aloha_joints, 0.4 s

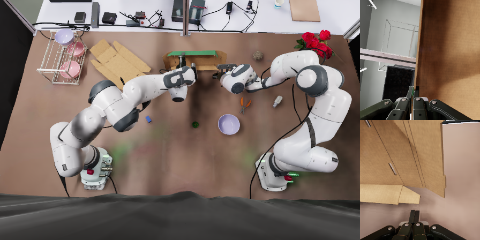R joints -13 47 38 -114 -138 149 130, 619 -229 23, 71 16 -69, 14 -99 -8, 1. L joints -66 48 22 -92 113 135 -72, 659 19 167, 99 -6 -16, -17 -19 -97, 4. Camera -147 4 1219, 32 2 -95, 3 -100 -1
[-1.161, 0.837, 0.387, -1.600, 1.971, 2.361, -1.261, 0.05, -0.229, 0.814, 0.670, -1.989, -2.408, 2.597, 2.271, 0.01]

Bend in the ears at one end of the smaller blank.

[-1.154, 0.838, 0.381, -1.597, 1.980, 2.359, -1.261, 0.00, -0.220, 0.838, 0.656, -1.948, -2.392, 2.626, 2.231, 0.02]
